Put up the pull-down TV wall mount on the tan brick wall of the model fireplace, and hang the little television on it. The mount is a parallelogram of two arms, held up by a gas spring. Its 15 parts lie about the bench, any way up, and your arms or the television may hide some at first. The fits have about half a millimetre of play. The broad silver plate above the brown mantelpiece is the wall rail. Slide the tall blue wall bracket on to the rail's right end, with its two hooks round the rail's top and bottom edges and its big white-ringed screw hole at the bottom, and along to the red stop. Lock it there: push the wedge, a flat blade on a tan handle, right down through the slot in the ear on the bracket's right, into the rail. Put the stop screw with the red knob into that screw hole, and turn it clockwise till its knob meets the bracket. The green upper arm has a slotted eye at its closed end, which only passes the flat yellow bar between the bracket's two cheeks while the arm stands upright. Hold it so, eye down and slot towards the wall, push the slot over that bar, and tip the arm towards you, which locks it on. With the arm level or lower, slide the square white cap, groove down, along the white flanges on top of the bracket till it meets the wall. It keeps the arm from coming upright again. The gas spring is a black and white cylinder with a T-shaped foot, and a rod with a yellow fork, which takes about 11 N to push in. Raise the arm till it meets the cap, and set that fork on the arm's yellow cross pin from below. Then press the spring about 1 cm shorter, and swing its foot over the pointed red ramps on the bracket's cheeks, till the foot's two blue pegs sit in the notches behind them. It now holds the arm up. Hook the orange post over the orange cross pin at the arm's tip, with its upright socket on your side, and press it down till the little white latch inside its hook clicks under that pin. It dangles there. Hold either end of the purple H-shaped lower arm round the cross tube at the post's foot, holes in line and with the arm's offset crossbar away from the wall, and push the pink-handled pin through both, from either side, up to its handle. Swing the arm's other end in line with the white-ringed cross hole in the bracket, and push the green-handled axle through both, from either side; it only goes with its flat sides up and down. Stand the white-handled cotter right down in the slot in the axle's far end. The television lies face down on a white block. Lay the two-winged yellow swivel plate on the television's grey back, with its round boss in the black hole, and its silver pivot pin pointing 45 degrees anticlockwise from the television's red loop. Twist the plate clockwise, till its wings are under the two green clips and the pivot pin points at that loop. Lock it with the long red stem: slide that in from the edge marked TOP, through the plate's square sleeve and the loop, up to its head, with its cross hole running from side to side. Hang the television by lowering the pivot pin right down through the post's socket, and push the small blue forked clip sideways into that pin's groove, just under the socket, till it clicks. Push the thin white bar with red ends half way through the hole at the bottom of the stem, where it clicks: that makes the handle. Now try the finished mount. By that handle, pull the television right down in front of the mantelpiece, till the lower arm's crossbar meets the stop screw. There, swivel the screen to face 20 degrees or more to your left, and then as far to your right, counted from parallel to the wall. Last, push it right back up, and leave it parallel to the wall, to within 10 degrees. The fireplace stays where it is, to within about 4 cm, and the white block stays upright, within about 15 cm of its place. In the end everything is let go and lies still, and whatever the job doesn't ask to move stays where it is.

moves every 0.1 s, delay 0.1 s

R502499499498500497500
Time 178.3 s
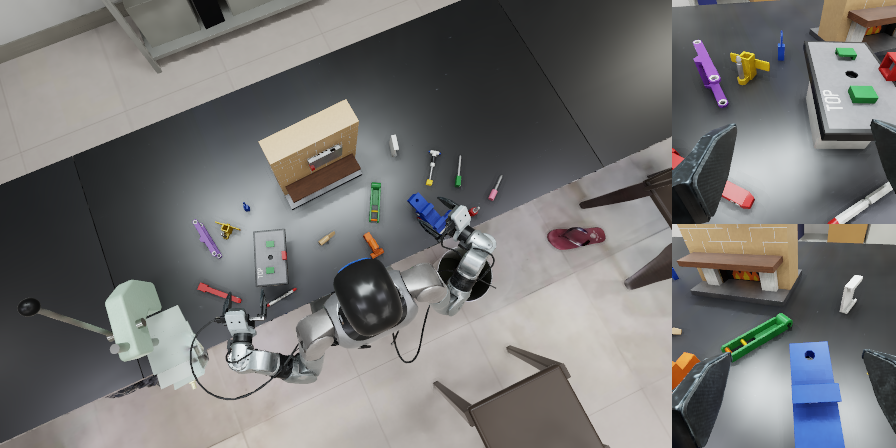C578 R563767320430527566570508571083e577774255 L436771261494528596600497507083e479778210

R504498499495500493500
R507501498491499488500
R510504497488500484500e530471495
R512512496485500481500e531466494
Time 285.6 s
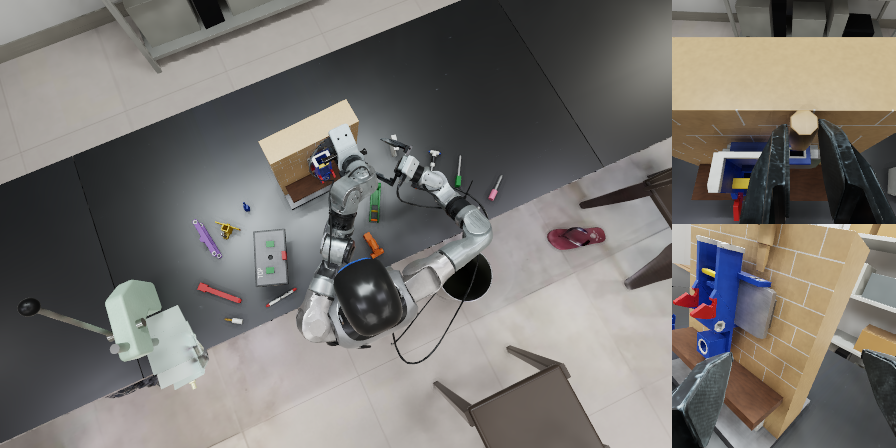C578 R524749353410492543544475587081e587738297 L496729353459550576588501547016e499727286

L495490499503498505490
L495490499503497505490
L495489499503497505490
L495489499504498504490
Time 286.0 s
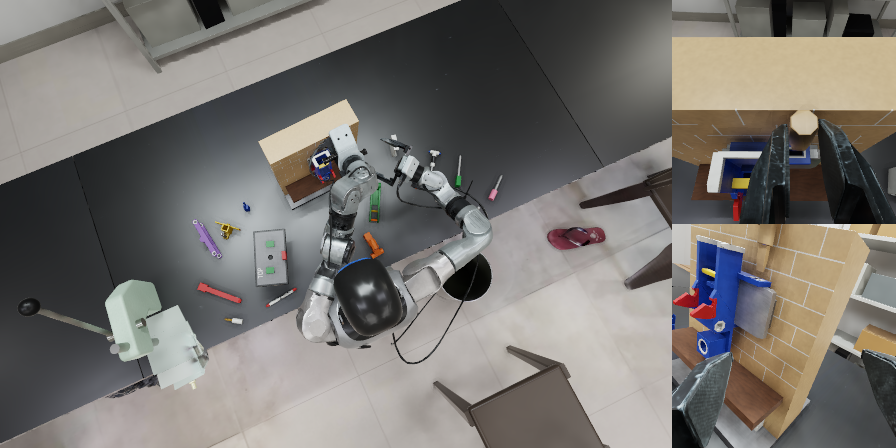C578 R524749353410492543544475587081e587738297 L496729353459550576588502547016e499727286

L496491500503498503490
L497492500503499503490
L498494500502499503490
L496492499503498503490
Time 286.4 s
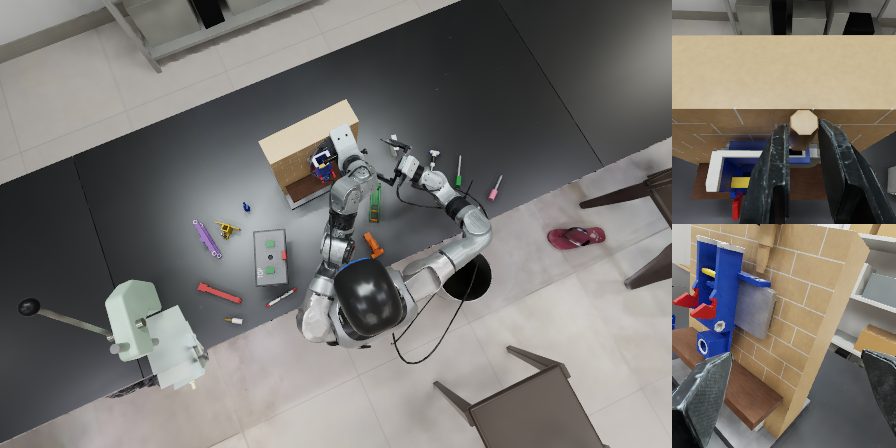C578 R524749353410492543544475587081e587738297 L496729353459550576588501547016e499726286

L496491499503498504490
L496491499503498504490
L497491500503499504490
L496489500504498505490
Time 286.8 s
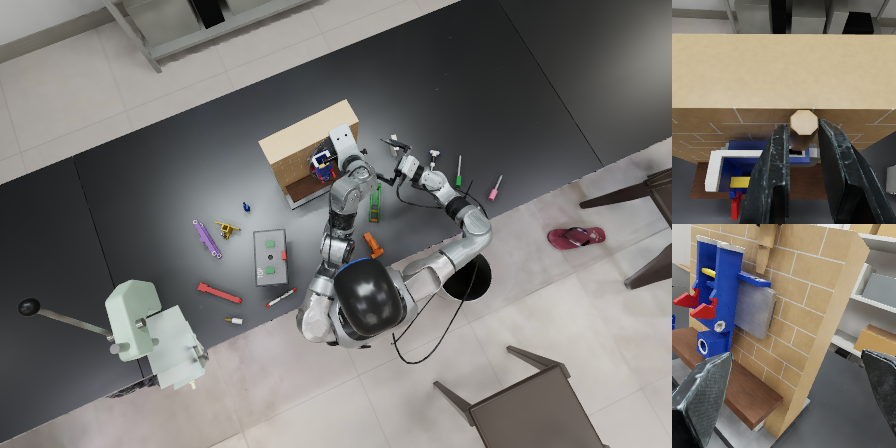C578 R524749353410492543544475587081e587738297 L496729353459551576588501547016e499727286

L494487499504498506490
L494487499504497506490
L495488499504498506490
L495488499504498505490
L495488500504498505490
L495489500504498505490
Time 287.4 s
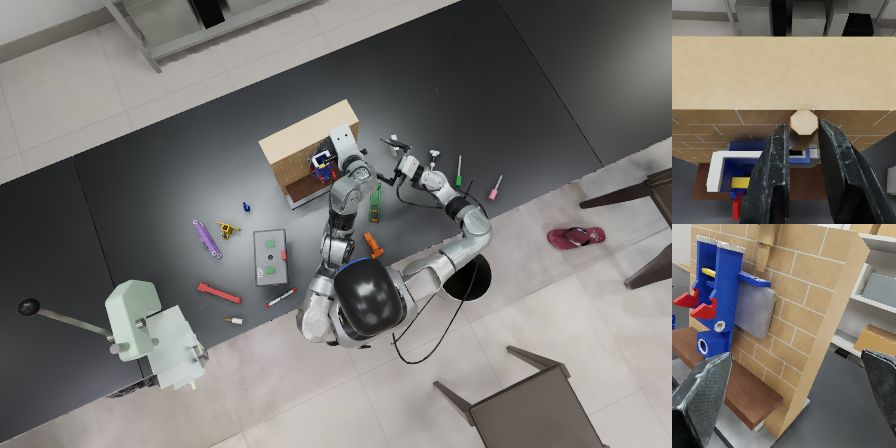C578 R524749353410492543544475587081e587738297 L496729353459550576588501547016e499727286

L495489499504497505490
L494489499504497505490
L495489499504497505490
L495489500504498505490
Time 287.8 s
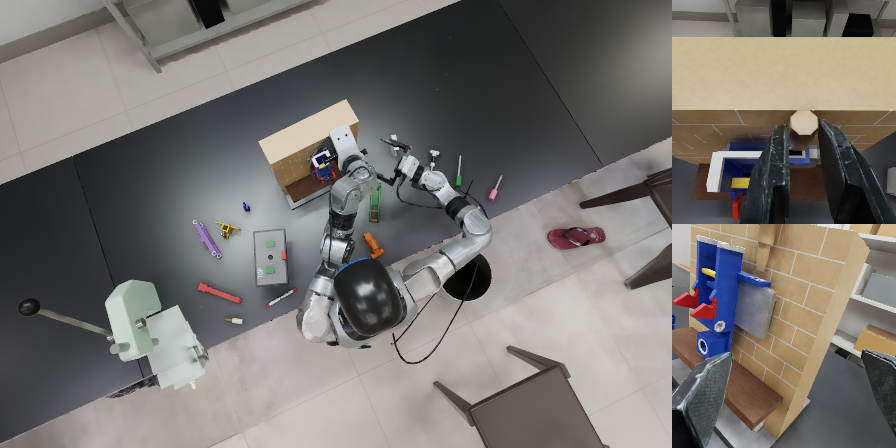C578 R524749353410492543544475587081e587738297 L496729353459550576588501547016e499727286

L495490500504498505490
L495490499503498505490
L494490499503497505490
L495490499503498505490
L495489500504498504490
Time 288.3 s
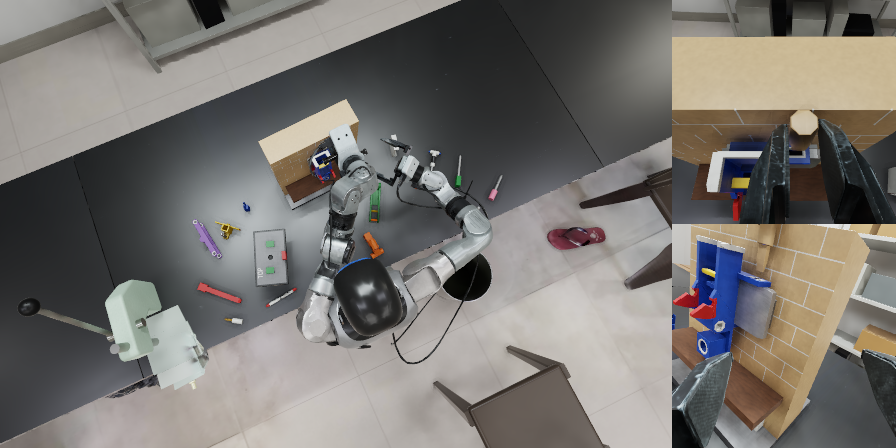C578 R524749353410492543544475587081e587738297 L496729353459550576588502547016e499727286

L495488500504498504490
L495489499504497504490
L494489499504497505490
L495489499504498505490
L495489500504498505490
